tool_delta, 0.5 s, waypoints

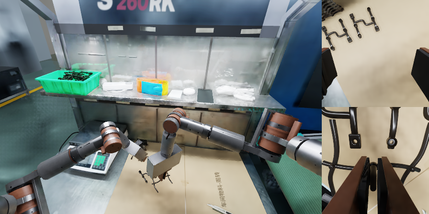R 10 589 450, -10 99 5, 80 5 60, 6. L -105 577 563, 29 87 40, 79 2 -61, 67. Base. Camera 714, 0 47 88, 100 -1 0

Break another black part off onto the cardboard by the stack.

R500500500499503397494 L482536455473499554499 B500500500
